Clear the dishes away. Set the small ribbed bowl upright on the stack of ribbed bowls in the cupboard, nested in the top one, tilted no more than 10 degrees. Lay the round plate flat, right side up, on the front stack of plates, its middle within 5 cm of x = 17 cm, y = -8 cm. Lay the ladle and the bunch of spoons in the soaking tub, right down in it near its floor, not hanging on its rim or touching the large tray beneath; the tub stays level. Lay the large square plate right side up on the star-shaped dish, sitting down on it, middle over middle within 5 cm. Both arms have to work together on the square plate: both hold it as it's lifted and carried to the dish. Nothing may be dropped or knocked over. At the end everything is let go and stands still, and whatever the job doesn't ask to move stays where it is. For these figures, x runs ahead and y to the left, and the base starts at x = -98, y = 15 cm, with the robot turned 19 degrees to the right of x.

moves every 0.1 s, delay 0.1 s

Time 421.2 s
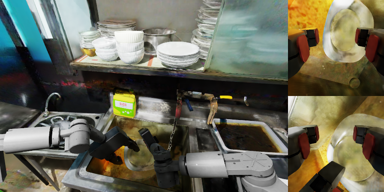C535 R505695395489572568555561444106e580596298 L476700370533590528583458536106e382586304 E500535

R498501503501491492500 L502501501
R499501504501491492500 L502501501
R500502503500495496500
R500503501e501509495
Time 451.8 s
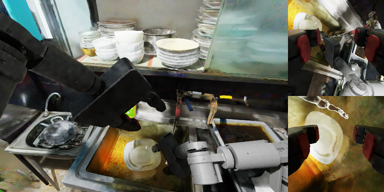C535 R526693359486590541547543423106e610591304 L505597349539577551579444525106e397529305 E500535

L480591552491486499500e496553518
L469619550490485502500e496564516
L461637535490487505500e497569511
L456642514491491507500e496569505
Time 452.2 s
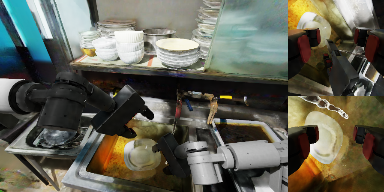C535 R526693359486590541547543423106e610591304 L495635368529583548573448545106e396548310 E500535

L458632495492494507500e495563499
L466606484494497506500e496550496
L478566485496499504500e498531496
L492524494e499512498
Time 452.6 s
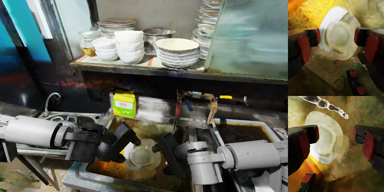C535 R526693359486590541547543423106e610591304 L478687365516590540573462556106e394571311 E500535

L499504500
hold
hold
hold
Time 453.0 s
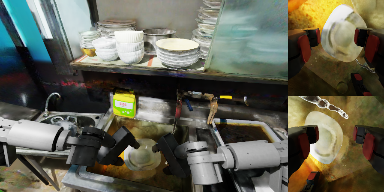C535 R526693359486590541547543423106e610591304 L478688365516590540573462557106e394574310 E500535

hold
L500506500
L500512501
L500515501
L500515500
L500514500
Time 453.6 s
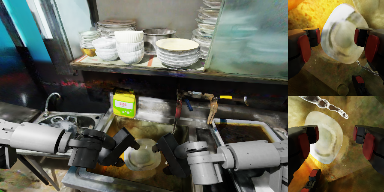C535 R526693359486590541547543423106e610591304 L478692366516590540573462557106e395576310 E500535

L500514501
L500512501
L500512500
L499514499
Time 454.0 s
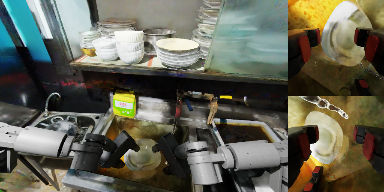C535 R526693359486590541547543423106e610591304 L478698366516590540573462557106e395579309 E500535

L499510499
L502509501
L505512503
L504509504
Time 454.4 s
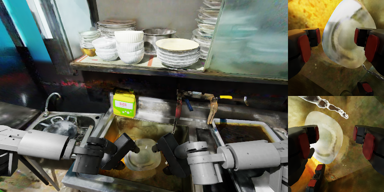C535 R526693359486590541547543423106e610591304 L479702367516590541573461557106e397581309 E500535

L505505506
L507501510
L507500509
L507501509
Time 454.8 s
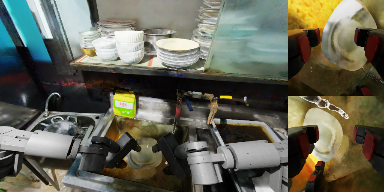C535 R526693359486590541547543423106e610591304 L481703370516590541573461557106e400582308 E500535

L508501510
L507501509
L492489499498496497500
L477478491496492494500
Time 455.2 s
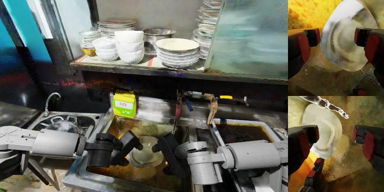C535 R526693359486590541547543423106e610591304 L483703372517590539572461558106e400581308 E500535

L468473491496490494500
L468473490496490494500
L482485494498494496500
L493496500
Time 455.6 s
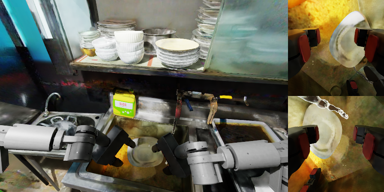C535 R526693359486590541547543423106e610591304 L471693369519591537560459569106e387578308 E500535

hold
hold
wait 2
R500505501500501501474 L502505500500500500477
R500511502499502501474 L504510499500500500477
